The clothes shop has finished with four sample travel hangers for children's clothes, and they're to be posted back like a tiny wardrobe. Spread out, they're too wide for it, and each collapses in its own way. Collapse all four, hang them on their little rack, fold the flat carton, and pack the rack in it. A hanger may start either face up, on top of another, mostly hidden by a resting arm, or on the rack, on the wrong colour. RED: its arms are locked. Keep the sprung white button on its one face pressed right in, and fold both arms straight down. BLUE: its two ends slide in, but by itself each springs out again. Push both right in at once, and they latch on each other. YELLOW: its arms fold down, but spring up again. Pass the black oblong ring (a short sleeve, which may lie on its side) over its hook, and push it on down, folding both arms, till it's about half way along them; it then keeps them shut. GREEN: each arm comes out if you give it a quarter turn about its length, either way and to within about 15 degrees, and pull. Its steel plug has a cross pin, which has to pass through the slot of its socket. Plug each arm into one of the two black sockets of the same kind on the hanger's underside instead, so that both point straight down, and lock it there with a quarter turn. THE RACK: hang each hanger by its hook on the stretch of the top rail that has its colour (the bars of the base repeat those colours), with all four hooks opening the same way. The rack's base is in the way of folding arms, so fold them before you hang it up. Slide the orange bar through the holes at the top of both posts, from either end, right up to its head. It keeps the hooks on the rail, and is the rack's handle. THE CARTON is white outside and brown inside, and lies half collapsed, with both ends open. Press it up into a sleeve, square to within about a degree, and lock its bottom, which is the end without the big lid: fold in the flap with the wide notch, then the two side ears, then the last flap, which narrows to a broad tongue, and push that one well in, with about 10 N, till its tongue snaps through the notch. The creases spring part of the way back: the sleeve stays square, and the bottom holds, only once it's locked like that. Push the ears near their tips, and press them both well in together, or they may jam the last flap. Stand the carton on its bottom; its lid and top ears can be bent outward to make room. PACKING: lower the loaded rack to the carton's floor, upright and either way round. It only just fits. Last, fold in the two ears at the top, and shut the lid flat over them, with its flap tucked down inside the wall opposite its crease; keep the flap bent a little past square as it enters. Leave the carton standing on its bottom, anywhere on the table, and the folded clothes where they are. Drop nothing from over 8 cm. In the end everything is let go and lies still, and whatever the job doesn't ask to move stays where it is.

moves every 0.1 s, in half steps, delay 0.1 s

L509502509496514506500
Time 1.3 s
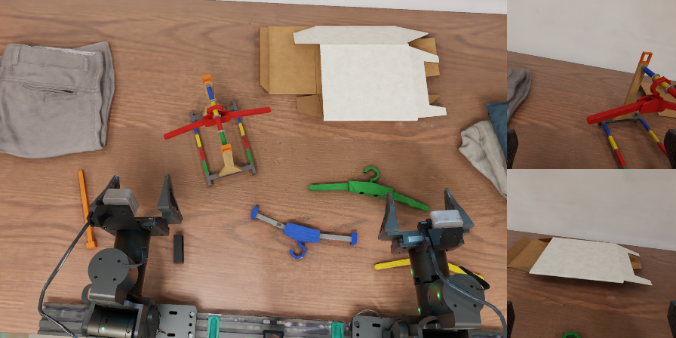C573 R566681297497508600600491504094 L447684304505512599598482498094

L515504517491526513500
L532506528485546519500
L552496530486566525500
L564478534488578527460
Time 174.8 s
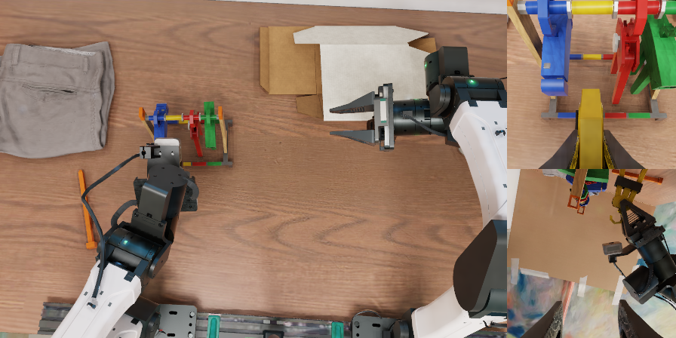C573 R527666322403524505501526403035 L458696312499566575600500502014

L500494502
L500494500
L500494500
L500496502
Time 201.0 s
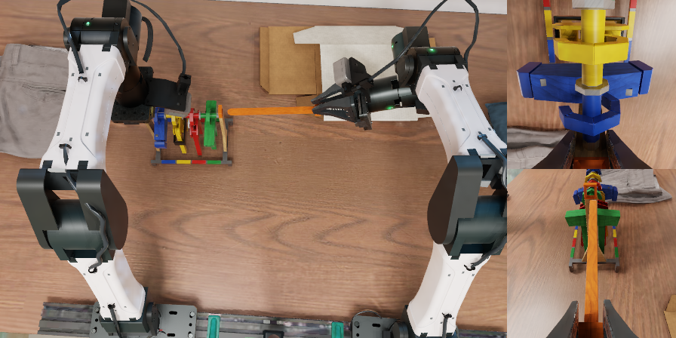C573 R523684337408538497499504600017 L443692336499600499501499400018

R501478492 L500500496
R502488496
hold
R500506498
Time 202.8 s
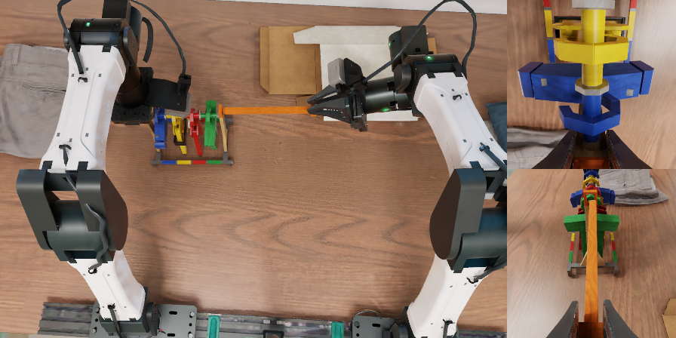C573 R520682336408540501501502600016 L443692336499600499502499400018

R486494495
R482494497
R482496497
R484496495
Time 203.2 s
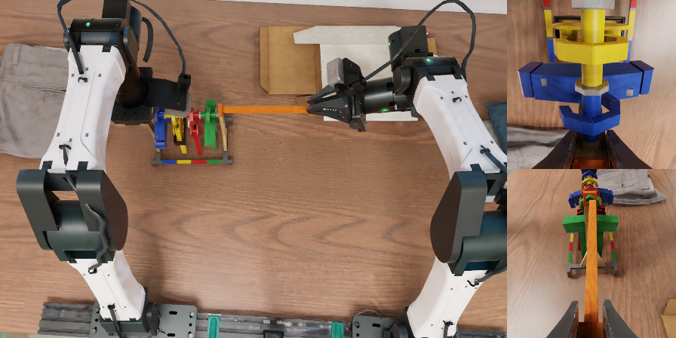C573 R520682336408540502503502600016 L443692336498600499503499400018

R486496495
R486496495
R486496495
R486496495
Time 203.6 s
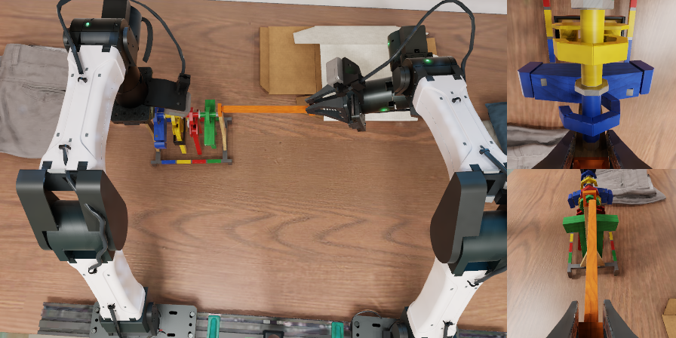C573 R519682337408540502503503600016 L443692336498600499503499400018

R486496495
R487496493 L504502500
R490496495 L506500500
R492496495 L506500500
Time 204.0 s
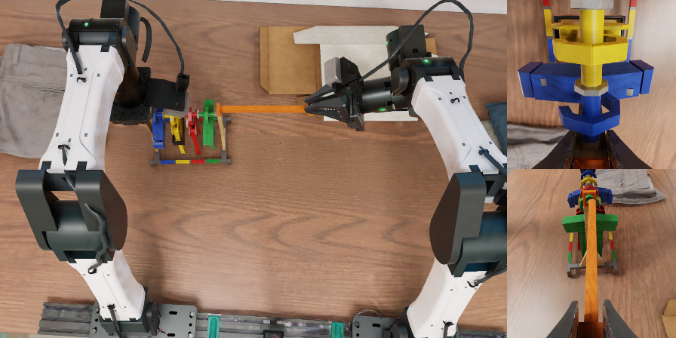C573 R519682337409540502503502600016 L442692336498600499503499400018

R492496495 L508502499
R494496494 L508500499
R494496494 L508500499
R494496496 L508500499
R494498496 L508500499
R508498501 L506500500
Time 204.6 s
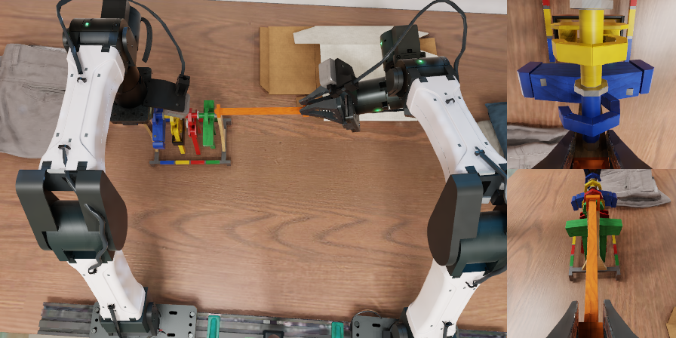C573 R516681335408540500501502600016 L443692335497600498501498400018

R514500505
R514500505
R514500505
R512500503
R508500503
R498500504
R486500503
R474502502
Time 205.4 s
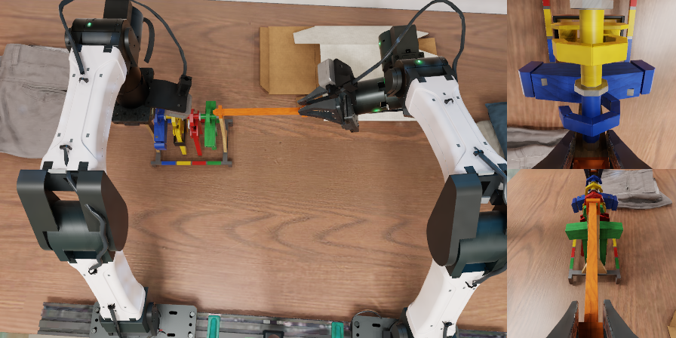C573 R516681336408539500501502600016 L443692335498600498501498400018

R468500500
R458496499
R454496497494502496490
R452498497494502494490
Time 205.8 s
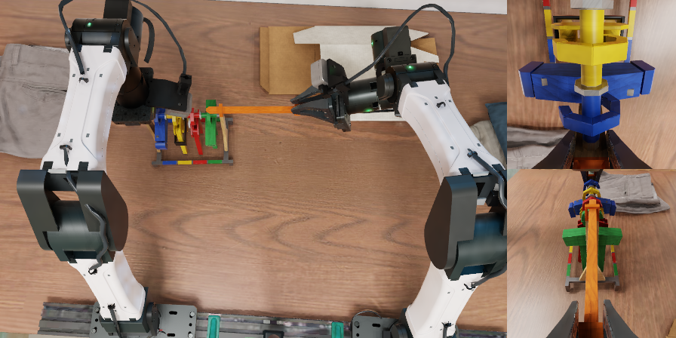C573 R512682336407538500501500600016 L444692335498600498503498400018

R452498499494504494490
R450498499496504494490
R450498499496504494490
R450498499496504494490
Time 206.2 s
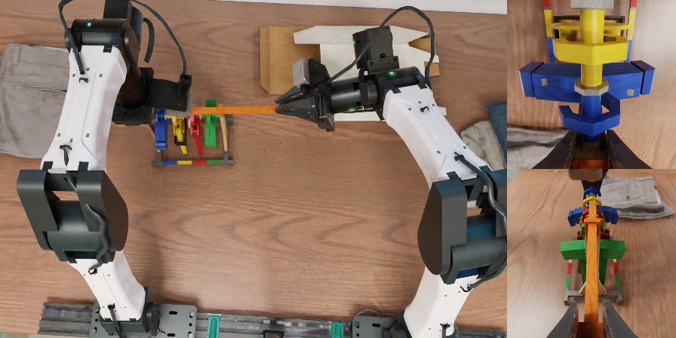C573 R504681336407538500500501600016 L444692335498600498502498400018

R452498501496504494490
R452498501496506494490
R454500503498506494490
R464500502498504494490
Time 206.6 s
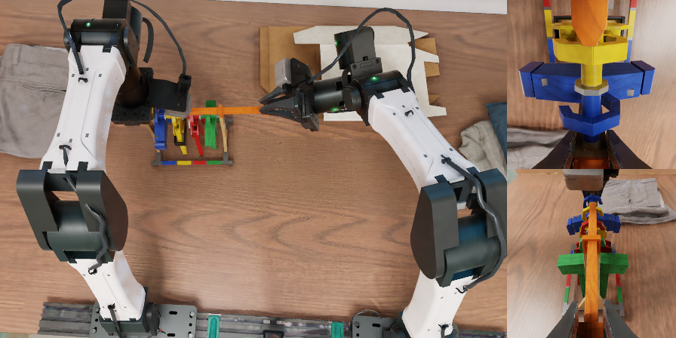C573 R497681336407538499500502600016 L443692335499600498502498400018

R468500502498504494490
R466500504500504496490
R462500505502504496490
R464500502
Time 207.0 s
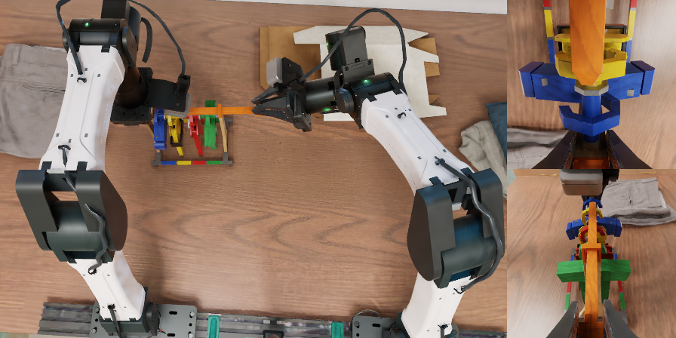C573 R494681336408538500501503600016 L443692335499600498502498400018

R468502502
R464502502
R460500503504502496490
R462502503504500494490
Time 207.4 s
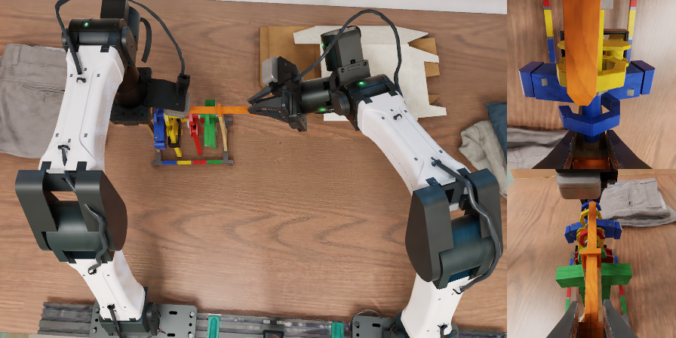C573 R492681336408538500502504600016 L443692335499600498502498400018

R470502502
R476500506
R476500506
R476500506
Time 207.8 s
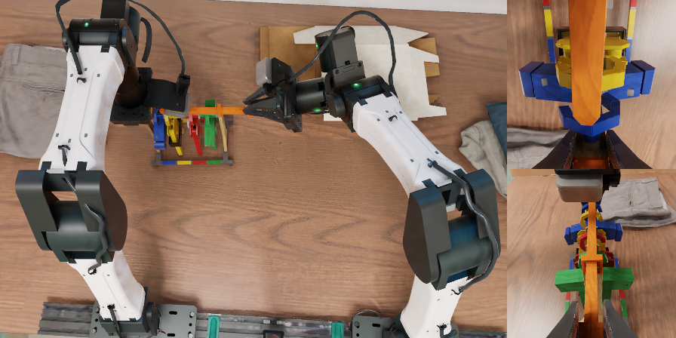C573 R491681336408539500502504600016 L443692335499600498502498400018

R480500505
R484500505
R488500503
R494500502
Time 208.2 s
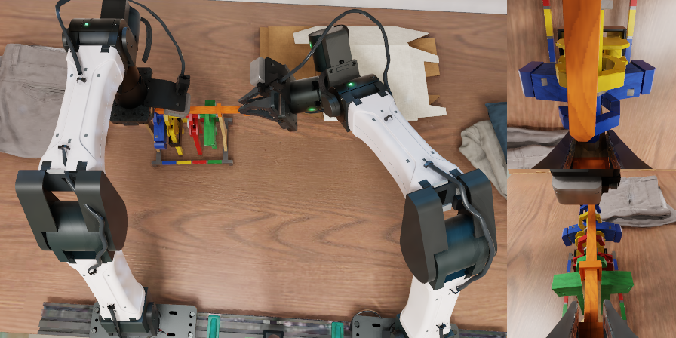C573 R489681336409541501502503600016 L443692335499600498502498400018

hold
hold
hold
hold
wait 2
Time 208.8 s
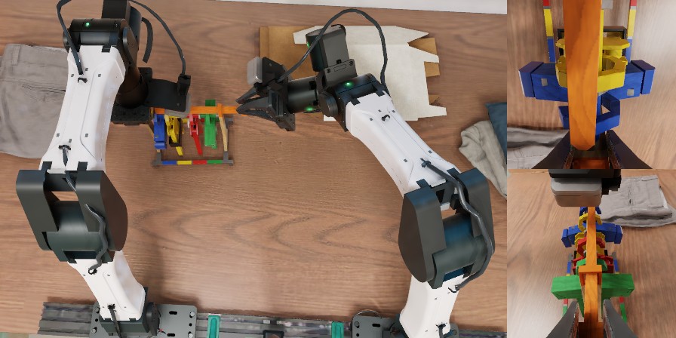C573 R488682336409541501502503600016 L443692335499600498502498400018

hold
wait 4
R500498500500498504490
R496500500500494506490
R492498501500496506490
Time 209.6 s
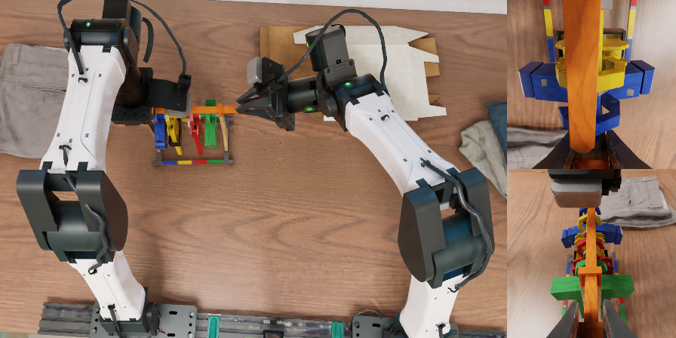C573 R488682337409540500502503600016 L443692335498600498502498400018

R490498501
R488498499
R488498499
R488496499
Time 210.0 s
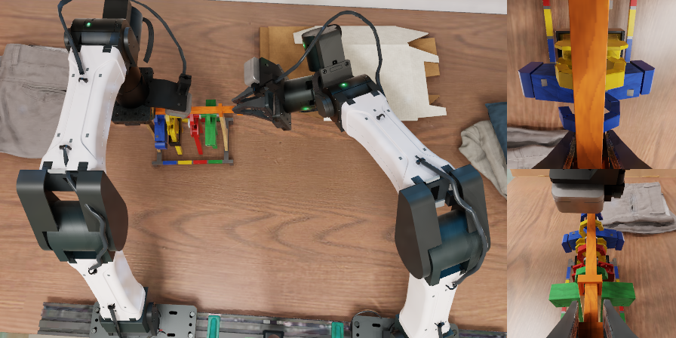C573 R486682337408538499500502600016 L443692335498600498502498400018

R488496501
R488496501
R488496503
R488496503
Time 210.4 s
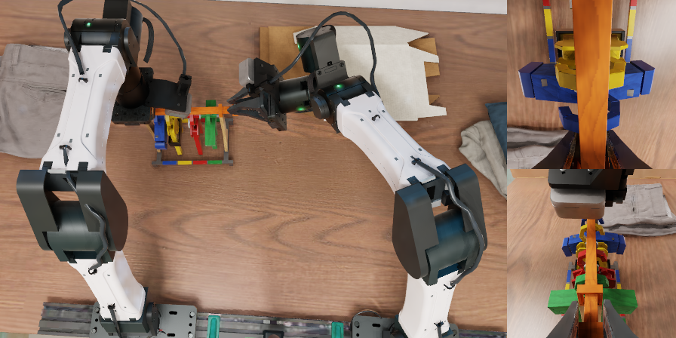C573 R484682336408538499499502600016 L443692335498600498501498400018

R488496503
R488496503
R486496503
R484496503
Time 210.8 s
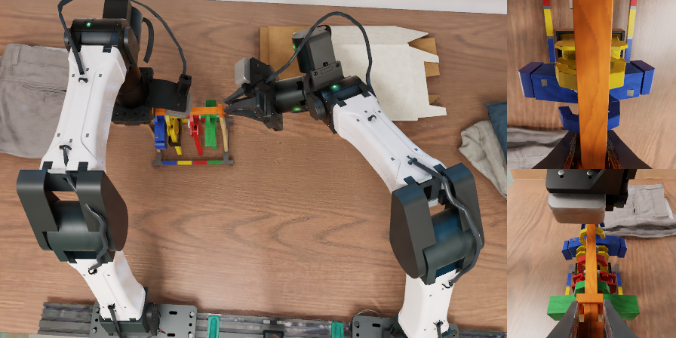C573 R482682336407538499500503600016 L443692335498600498501498400018

R480496503
R482496503
R482496503
R484496503
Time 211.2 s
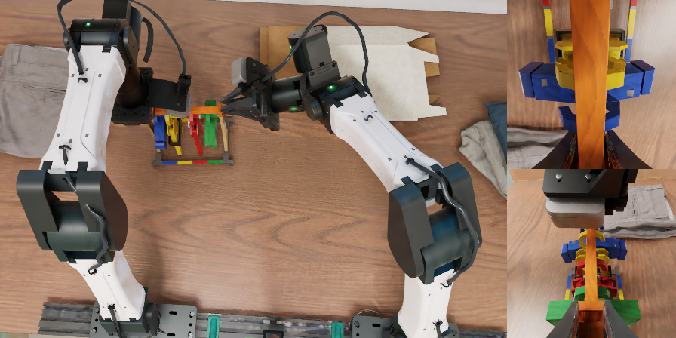C573 R481682336407538499500503600016 L443692335498600498502498400018

R484496501
R486498501
R486496501
R488496501
R488496501
R488498501
R488496501
R488498501
R488498501
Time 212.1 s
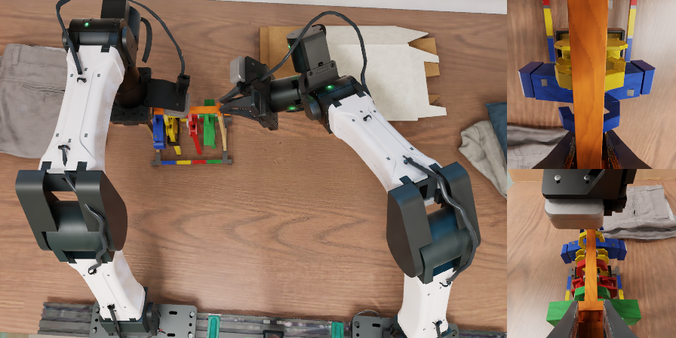C573 R480682337407538499500504600016 L443692335498600498502499400018

R490498501
R490498501 L504502500
R490498501 L504502502
R490498501 L504502502
R490498501 L504502500
R490498501 L504500500
R490498501 L504500500
R490498501 L504502500
R490498501 L504502500
R492498501 L504502500
R496500500 L506502500
R502500500 L506502500
R502500500502500498514 L504500500
R502500500502500498510 L506502500
R502500500502500498508 L504502500
R512512501 L502500500
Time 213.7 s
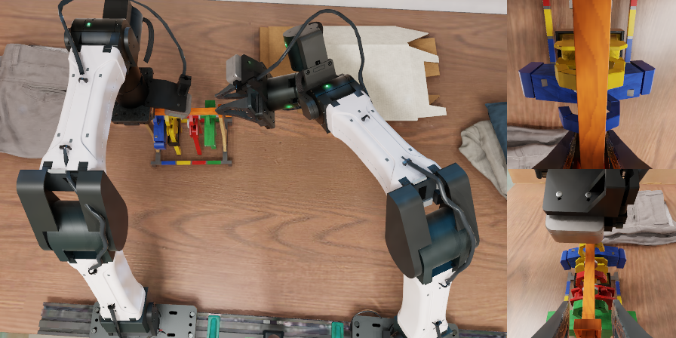C573 R478680336407537498499502600027 L443692335498600498501499400018

R520516505498504496500
R521516507
R532520502
R544524501
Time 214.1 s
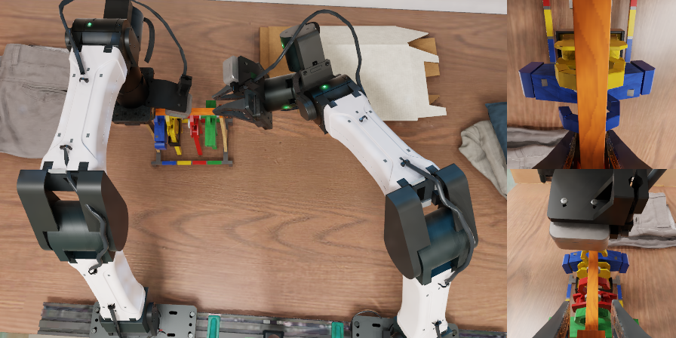C573 R478680336407537498498501600026 L443692335498600498501498400018

R542520501
R536514498
R530510492
R527510490
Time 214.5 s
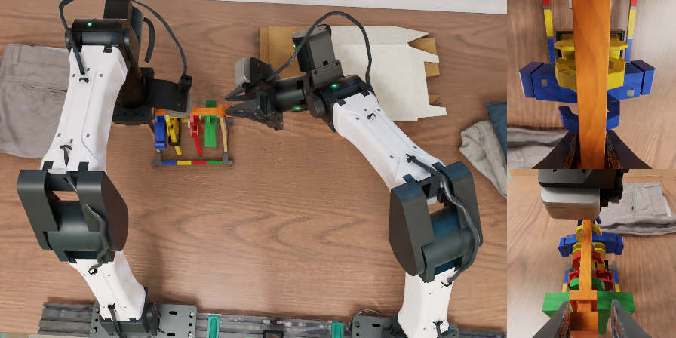C573 R483683337408539499500502600026 L443692335498600498501498400018

R520504493
R514496493
R509496491498498502473
R509496491498500502473
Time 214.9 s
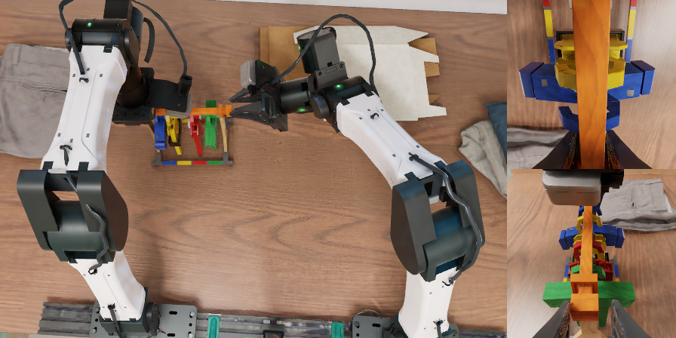C573 R485685337408539498499502600021 L444692335498600498502499400018

R510496495500500500484
R510496495498500500484
R508496495500500500484
R500496496
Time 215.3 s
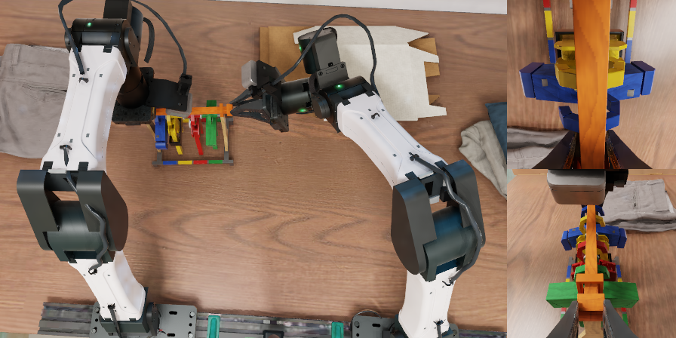C573 R485685337408538498499503600016 L444692335499600498502499400018

R492496495
R488496497
R484496497
R482496499
R480496499
R478496500
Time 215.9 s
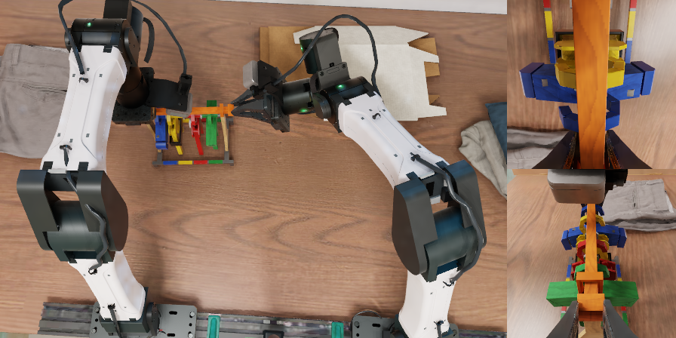C573 R485685337408538498499502600016 L444692335499600498502498400018

R480496499
R482498501
R484498501
R484498501
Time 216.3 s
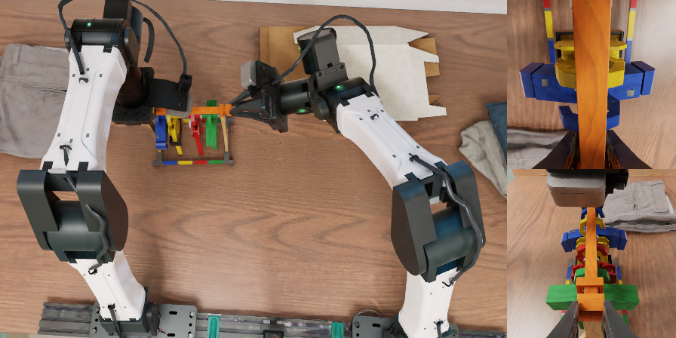C573 R484684337408538498499503600016 L444692335499600498502498400018

R484498501
R486498501
R488498501
R492498503
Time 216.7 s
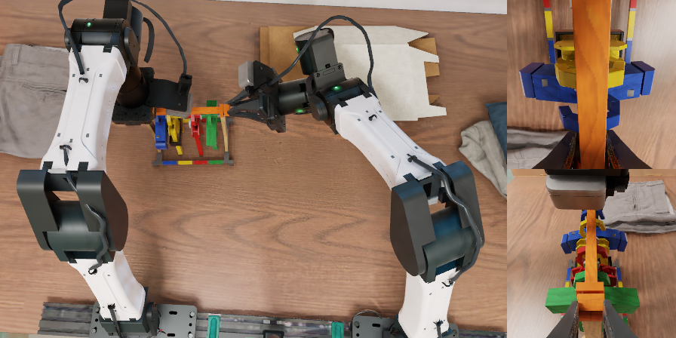C573 R483684336408538498499503600016 L444692335499600498502498400018

R494498502
R494498502
R494498502
R496498502
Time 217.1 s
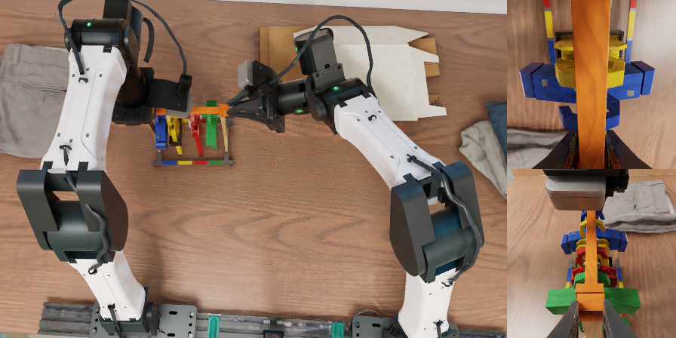C573 R483684336408538498499503600016 L444692335499600498502498400018

R496498502
R496498502
R496498502
R496498502
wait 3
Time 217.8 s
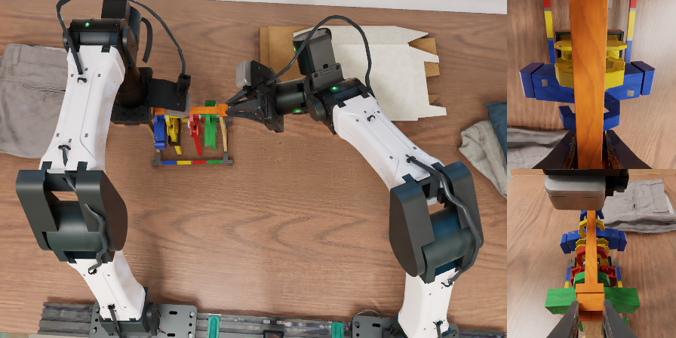C573 R483684337408539499500503600016 L443692335499600498502499400018

hold
R498498502
R496498500
R496498500
R496498500
R496498500500500502524
R496498500500500502524
R498500498498500500518
R510516495492502497500
R514518499492502497500
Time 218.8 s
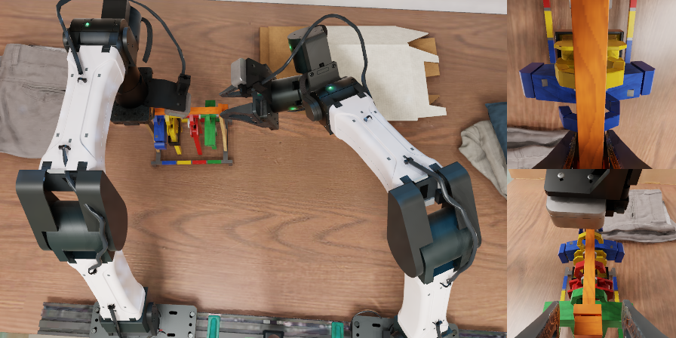C573 R480682337407537499499499600039 L443692335499600498502499400018

R512516499494502498500
R546500501
R580484498
R616472498502502498500
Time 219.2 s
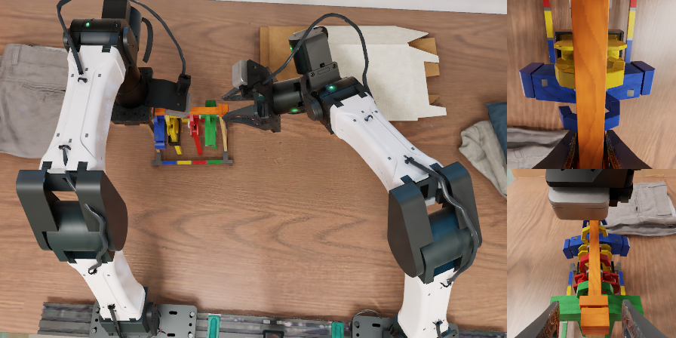C573 R483684336408540497500506600039 L443692335499600498502499400018

R632452499514502501500
R640444488524502500500
R647446482528504500500
R653460477530504496491 L500482498
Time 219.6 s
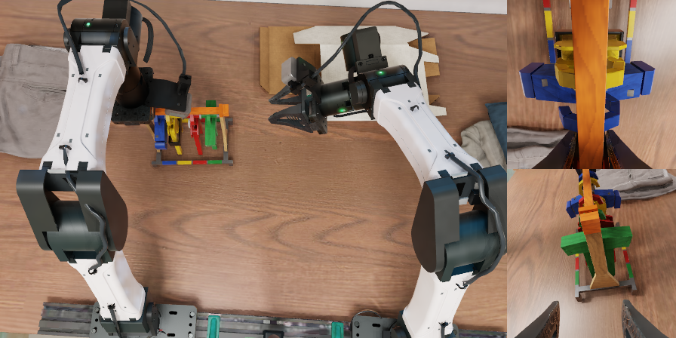C573 R506684335410545499507516599039 L443692335499600498502499400018

R657476475526506494490 L502462496
R655486475525504490495 L515462485502502500490
R655490477527506488500 L525464482508504499490
R655490481531504484500 L534464474512506497490
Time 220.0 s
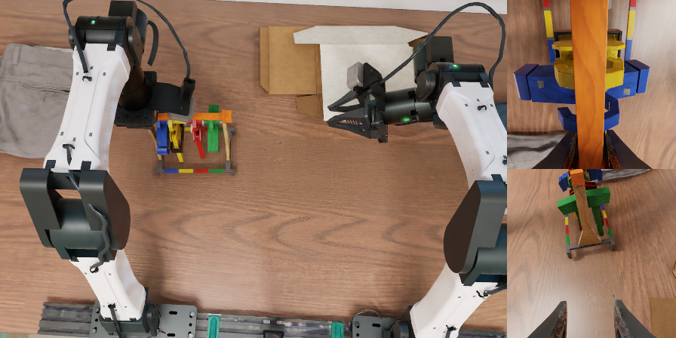C573 R533683331412548506516517597030 L446692332498600493499493400018

R657490485531504482500 L543464455512508497490
R660492489529504480500 L550464444514508497490
R662506489525504478500 L556466440514508495490
R640518488519502479500 L558466438516508495490
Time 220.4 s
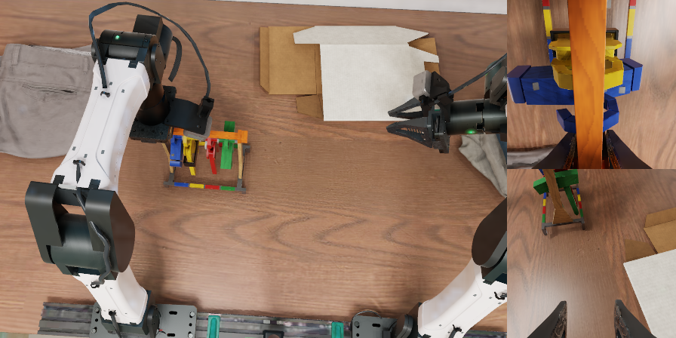C573 R559681328416552516525511596030 L454691324496600492490491401018

R619520488515500481500 L558466440516506495490
R570512491511494485500 L558466442516504493490
R534508496509492489500 L558466444516504493490
R512504497508494493500 L558466446516502493490
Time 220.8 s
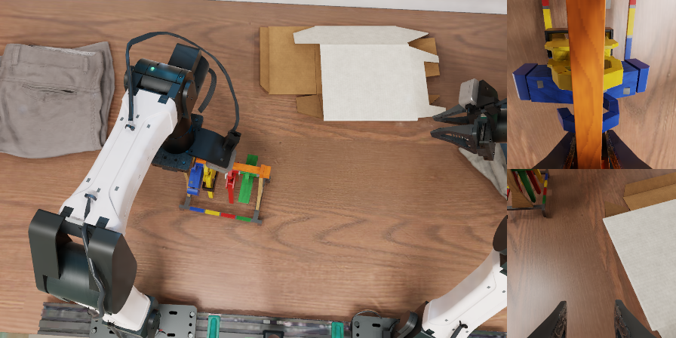C573 R577683327421557521529505596030 L464691311495599491479490403018

R506502498506496496500 L560466444515502491490
R504502498 L560468444515502491490
R504502498 L560468444515502489490
L562470446515500489490
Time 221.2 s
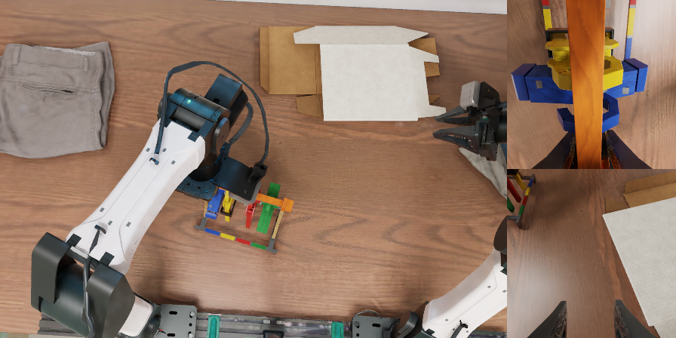C573 R578683327421558521528503596030 L474691300493599492469490405018

L562472446513500487490
L555474454513496487490
L548478463513494487490
L535488478511492485490
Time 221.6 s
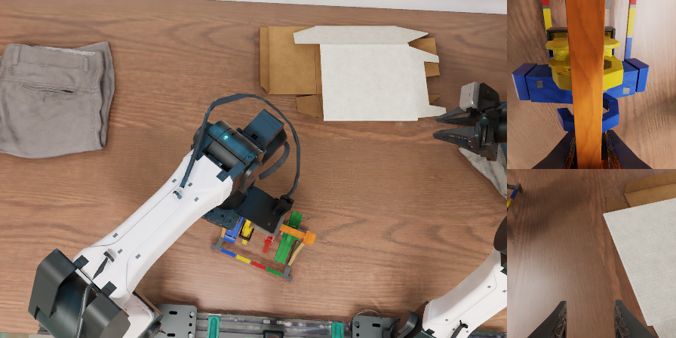C573 R578683327422559521527502596030 L484690289492599494461491408018

L525498488511490487490
L512506497509490487490
L506514502507490489490
L502510504505490492490
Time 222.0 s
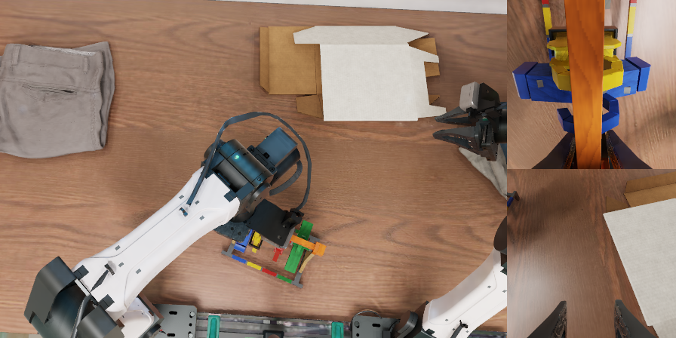C573 R578683327422559521527502596030 L488692286494600498460496408018

L502510506502490494490
L505508508502490494490
L505508508502490496490
L505508508502490496490
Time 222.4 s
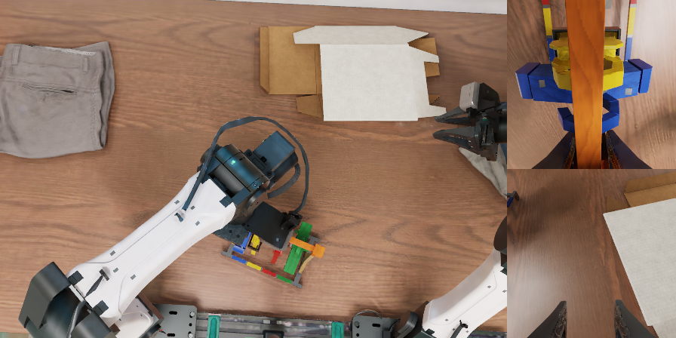C573 R578683327422559521527502596030 L487692286495600498460497408018

L505508510502490494490
L505508510502490494490
L505508508502490496490
L505508508502490496490
L505508508502490496490
L505508510502490494490
L505508510502490494490
L505508508502490496490
L502504504500494498490
L500500500500500500490
L502500502500500500524
L502500504502498498524
L504500506502498498519
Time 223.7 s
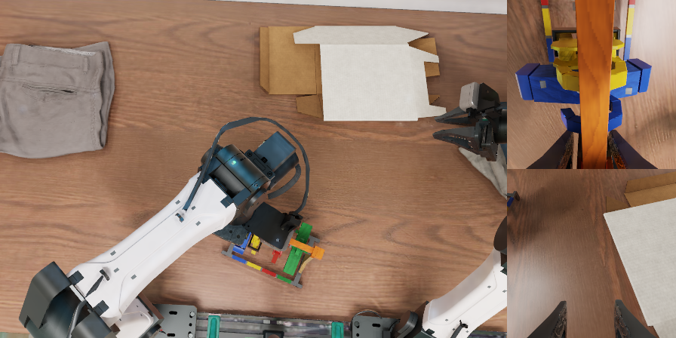C573 R578683326422559521527502596030 L488692285495600498459496409031

L501498508
L501498508
L501498508
L491474509
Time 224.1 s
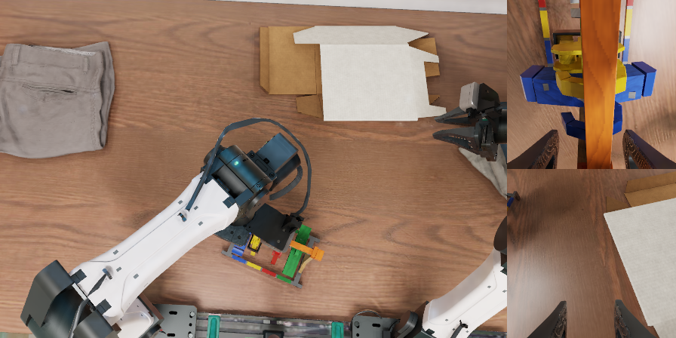C573 R578683326422558521527502596030 L488692285495600498459496409041

L481452511
L475434520
L476422532507498491500
L468424534509500491500
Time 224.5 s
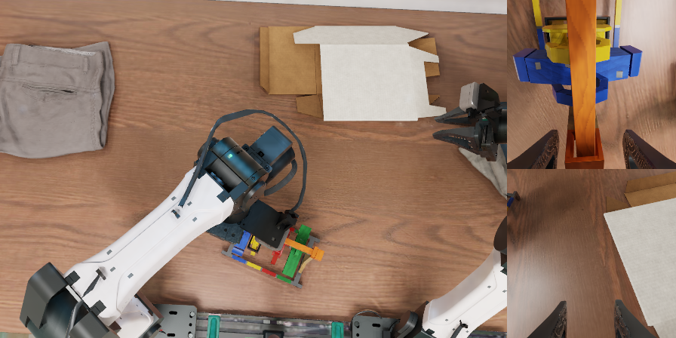C573 R578683326422558521527502596030 L484688285492600495460492409041

L464426533509502491500
L479456572522502470500
L496484613537502449500
L521510627544502439480
